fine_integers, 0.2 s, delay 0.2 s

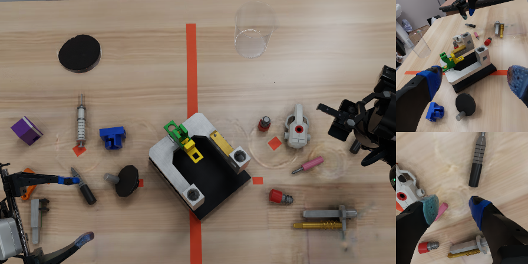R 350 -278 73, 20 -6 -98, -47 -88 -5, 34. L 223 148 197, 27 -95 -16, -93 -21 -30, 69. Camera 129 -4 816, 30 -1 -95, -4 -100 0
34994,-27766,7289,30234,-7695,3288,3413,22330,14788,19673,13951,-14492,15163,6859

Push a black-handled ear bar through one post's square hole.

34218,-29378,6000,29364,-8788,3627,3508,22315,14782,19662,13949,-14495,15171,7004
